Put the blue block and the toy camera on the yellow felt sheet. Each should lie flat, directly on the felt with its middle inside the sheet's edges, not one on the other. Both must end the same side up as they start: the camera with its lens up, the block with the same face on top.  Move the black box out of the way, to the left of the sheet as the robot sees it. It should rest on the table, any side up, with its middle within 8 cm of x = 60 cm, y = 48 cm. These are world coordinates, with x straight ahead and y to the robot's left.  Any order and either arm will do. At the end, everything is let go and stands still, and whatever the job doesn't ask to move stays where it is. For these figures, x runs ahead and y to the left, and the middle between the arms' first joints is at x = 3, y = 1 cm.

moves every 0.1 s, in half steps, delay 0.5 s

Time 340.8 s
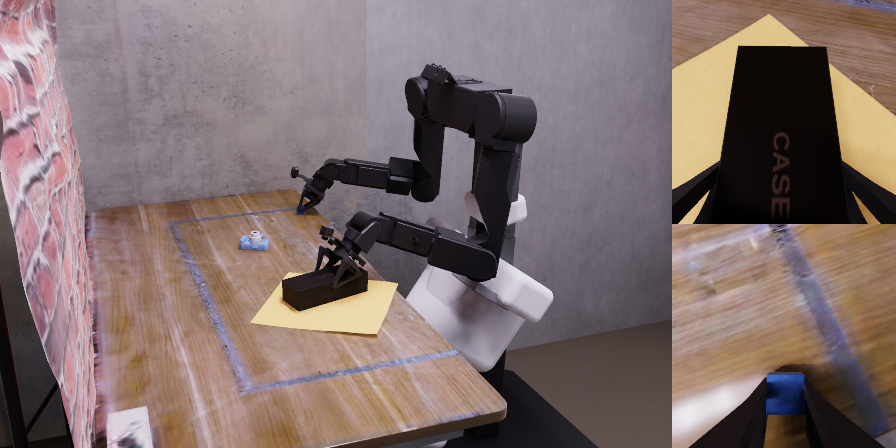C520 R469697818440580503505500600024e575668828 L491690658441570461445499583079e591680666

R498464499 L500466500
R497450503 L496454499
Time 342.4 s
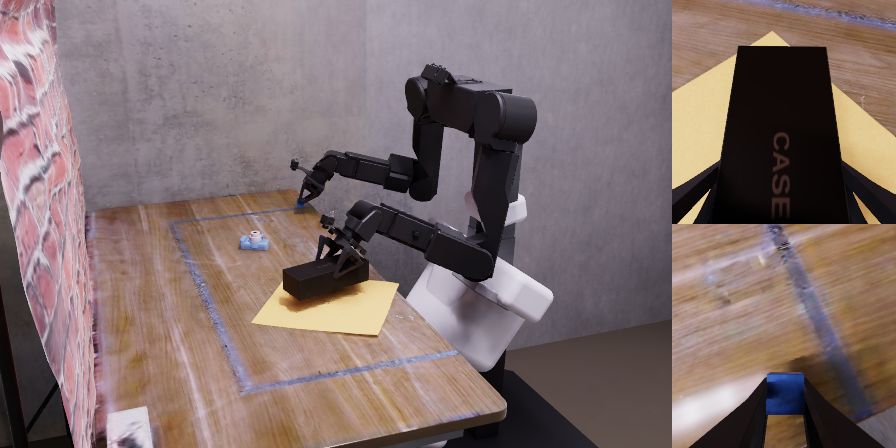C520 R470689818441581503505500600024e574667828 L492682657441571461444499583079e588680664

hold
hold
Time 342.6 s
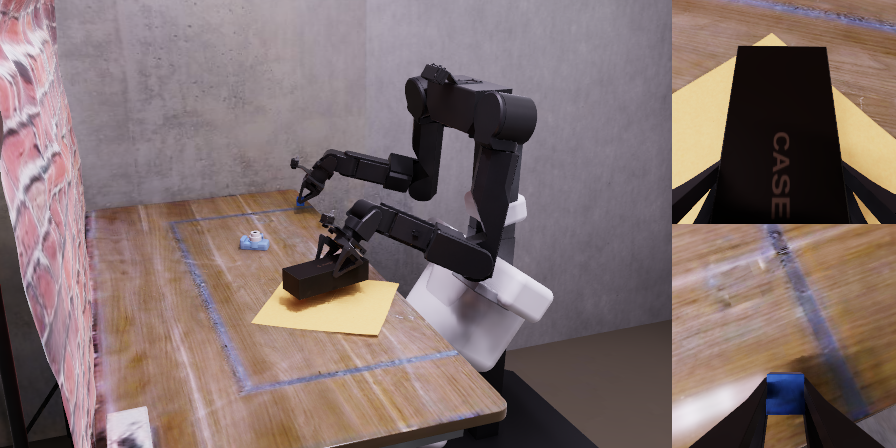C520 R470689818440580503505500600024e574667829 L492682657441571461444499583079e588679664

hold
R502494477500494500490 L498496487
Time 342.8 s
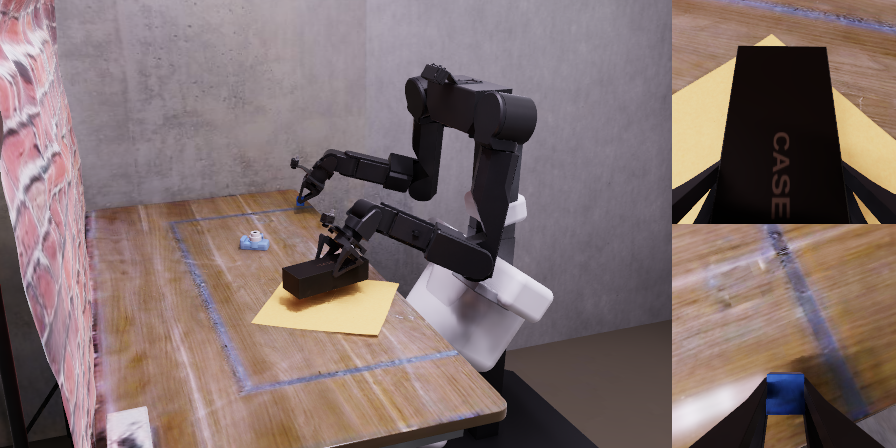C520 R470688818440580503505499600024e574667829 L492682658441570461445499583079e588679664

R502488452500490500490 L499490472
R502486429500484500490 L500488458
R502490411499482502490 L501490449
R503494410497482501490 L503494450
R506502405496482499490e486512480 L502496448
R507506403496482499490e483512481 L501498443
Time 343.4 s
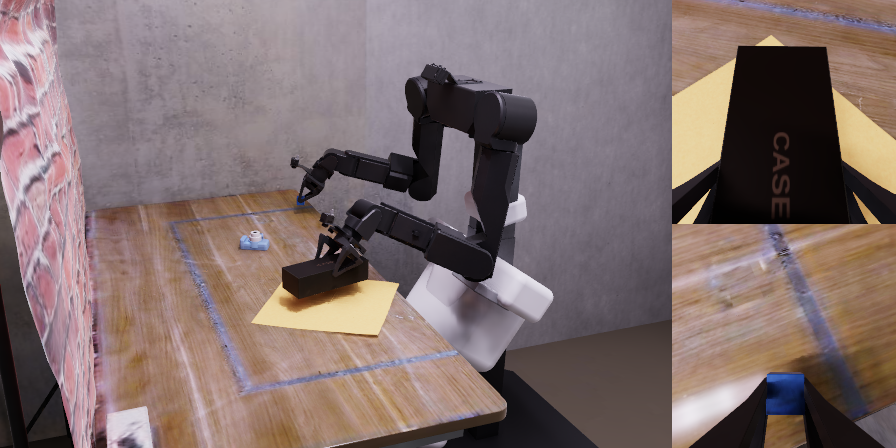C520 R470687817440580503504499600024e574667829 L491681657440570461445500584079e588679663

R509506403498480499490 L501498439
R505504432498488499490 L503502455
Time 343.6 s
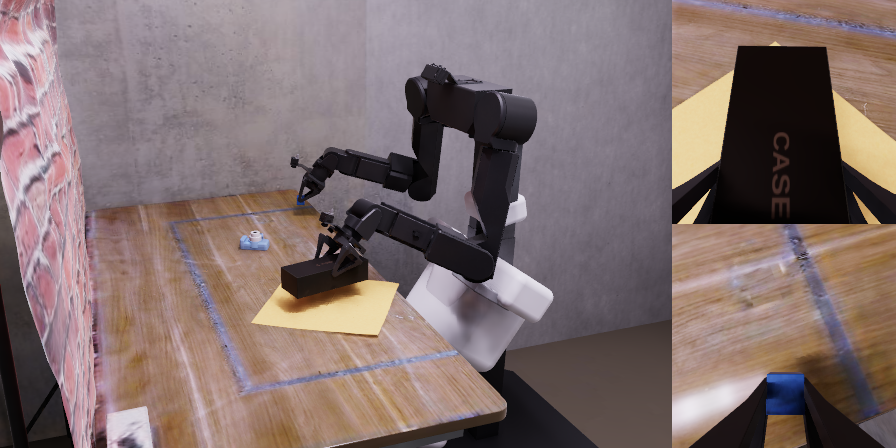C520 R470685811440580501499498600024e572668828 L491680653440570461446500584079e588678660

R506504430496488499490 L503506456
R507506420496486499490 L500508453
